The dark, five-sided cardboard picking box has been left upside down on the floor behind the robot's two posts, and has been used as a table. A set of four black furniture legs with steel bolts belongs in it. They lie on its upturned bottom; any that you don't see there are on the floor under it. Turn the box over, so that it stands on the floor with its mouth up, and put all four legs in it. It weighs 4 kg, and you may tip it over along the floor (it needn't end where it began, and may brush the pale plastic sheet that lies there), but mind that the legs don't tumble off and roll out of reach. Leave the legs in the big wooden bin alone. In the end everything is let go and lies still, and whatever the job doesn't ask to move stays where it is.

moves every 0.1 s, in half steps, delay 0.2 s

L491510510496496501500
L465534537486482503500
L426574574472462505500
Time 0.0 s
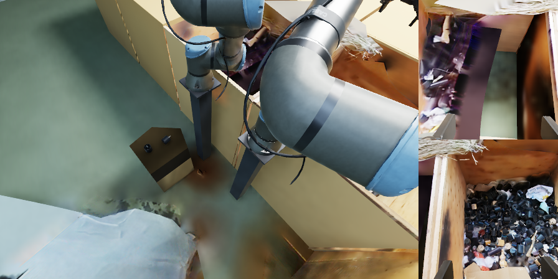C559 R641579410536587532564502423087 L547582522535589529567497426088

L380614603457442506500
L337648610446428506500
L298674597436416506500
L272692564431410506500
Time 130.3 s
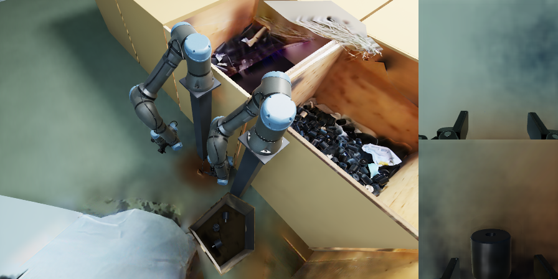C559 R523904399522597492408523532076 L405879446508599508556489582064

R510530498
R510524498
R507518497
R506510498
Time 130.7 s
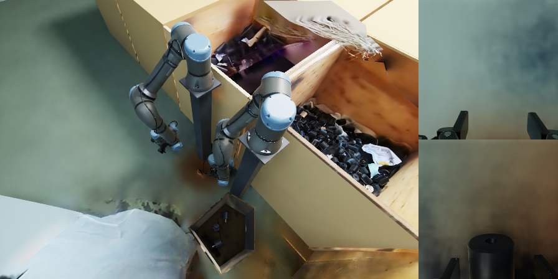C559 R524909399522597492408523532076 L405879446508599508556489582064

R504506499
R506502500
R504500500
R504500500500500500460
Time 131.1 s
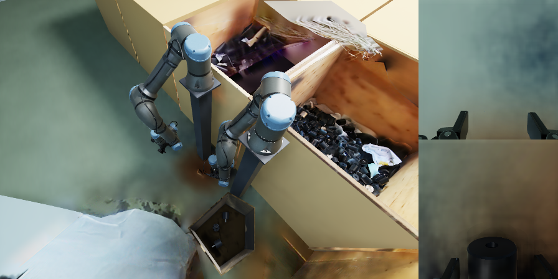C559 R524911399522597492408523532076 L405879446508599508556489582064

R504498500500500500460
R500498500500500500460
R502496499500500500460
R496496501500500500460
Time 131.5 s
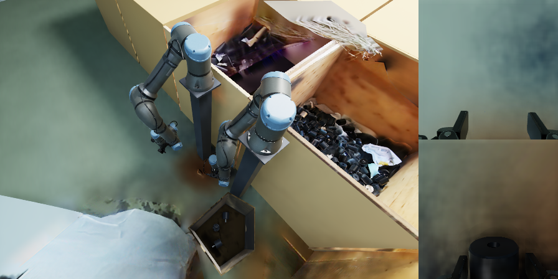C559 R525911399522597492408523532054 L405879446508599508556489582064

R498496501500500500460
R494482502500500500460
R493466503
R479428502500494500490
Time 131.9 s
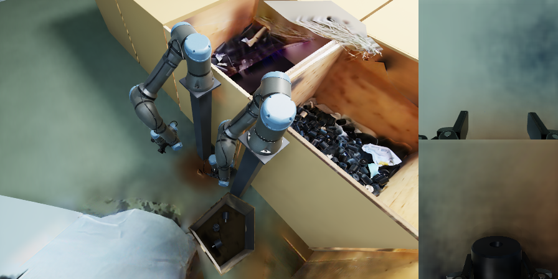C559 R525910399522597492408524532047 L405879446508599508556489582064

R471404498499490503490
R456390487499476503490
R443396480500468504490
R437400471501460502490
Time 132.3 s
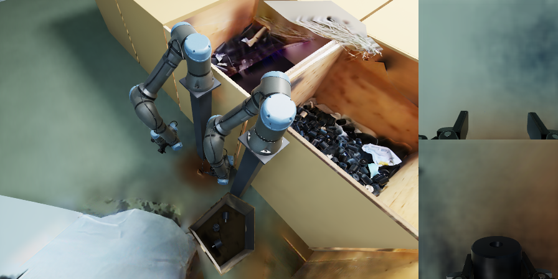C559 R522897399522597493407523528047 L405879446508599508556489582064

R438402469501460502490
R440402461501458502490
R441404459501460502490
R464438473501474502490
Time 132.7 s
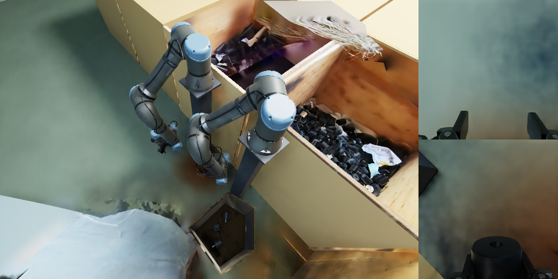C559 R511879393522598498403522505047 L405879446508599508556489582064

R483474490500490500490
hold
hold
hold
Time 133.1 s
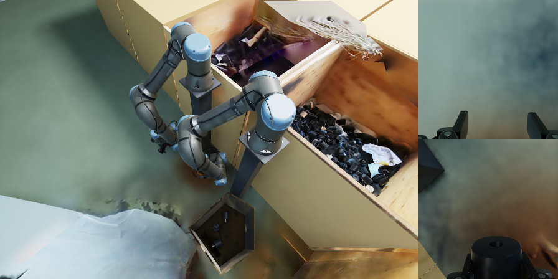C559 R505869389521598501403521491047 L405879446508599508556489582064

hold
R493494494500498500490
R479478480500494500490
R457454457500486500490
R437430432500480500490
R427408406500474500490
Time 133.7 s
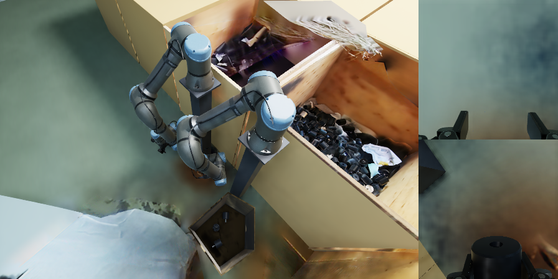C559 R503867387522598502403522489047 L405879446508599508556489582064

R428386382502470499490
R438366359501464497490
R455350342501460497490
R477338333501458497490
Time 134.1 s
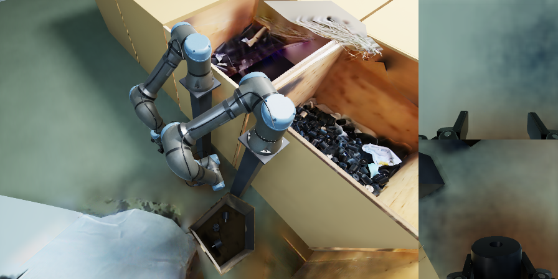C559 R491850370522597506406522473047 L405879446508599508556489582064

R505330333504458499490
R531326339504458499490
R558324352504458499490
R574330372502460499490
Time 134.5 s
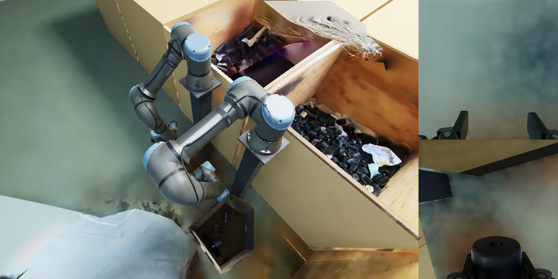C559 R488820340521597513417524450047 L405879446508599508556489582064

R584340396502462499490
R587356421502464499490
R583374444502470499490
R571396463503476501490
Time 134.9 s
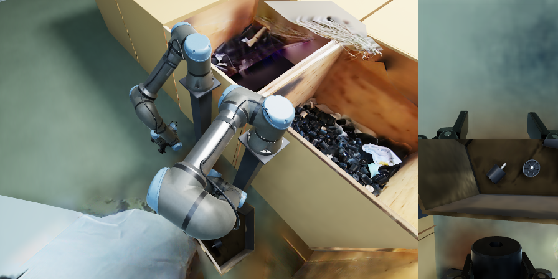C559 R501790318517597519432526431047 L405879446508599508556489582064

R553422477503482501490
R533454487502488499490
R516480496
R504496500
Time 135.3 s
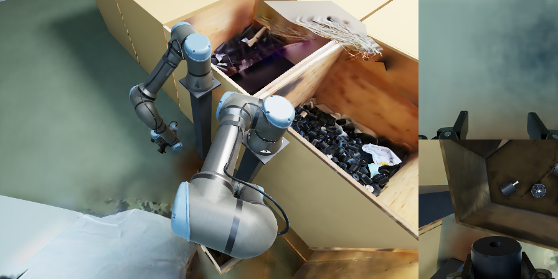C559 R513772311514596523443527422047 L405879446508599508556489582064

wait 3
R498506494498498501490
R493526481498492501490
R483558464496484501490
R478590449496476501490
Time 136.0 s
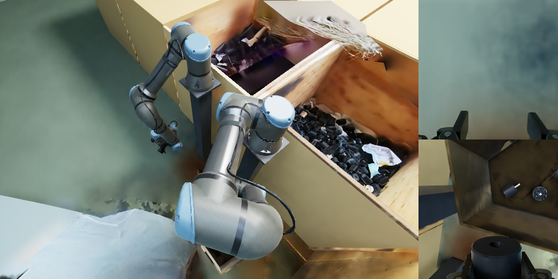C559 R514771310514596523445527421047 L405879446508599508556489582064

R471618438494468502490
R468638431494462500490
R467656427494458500490
R468666429494454502490
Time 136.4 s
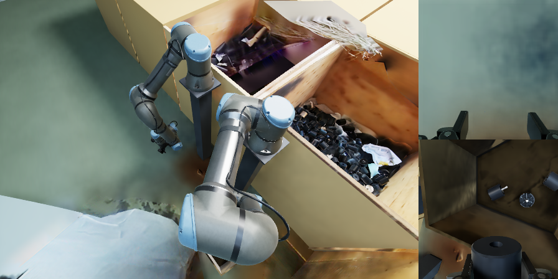C559 R510788300509597521458523413047 L405879446508599508556489582064

R469672433494452502490
R470674441495450504490
R474668450497452503490
R478660461497454503490
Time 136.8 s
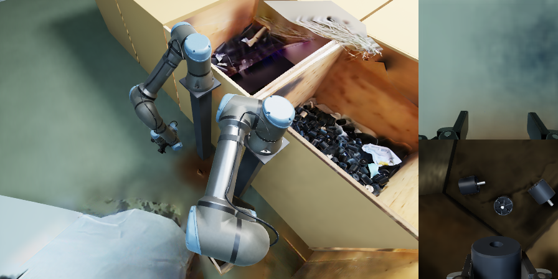C559 R504818287502598519484519403047 L405879446508599508556489582064

R480648471499456503490
R484632481499460503490
R487612488500464504490
R491590495499470503490
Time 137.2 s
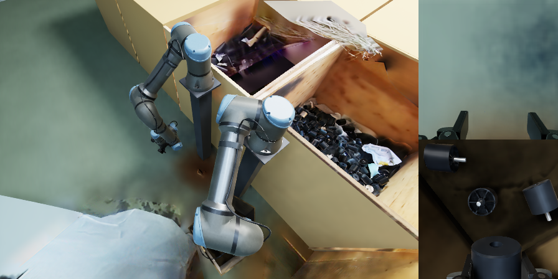C559 R499846279495599516512517402047 L405879446508599508556489582064

R494566500501476502490
R496540501501486502490
R500518504501494502490
R501506504
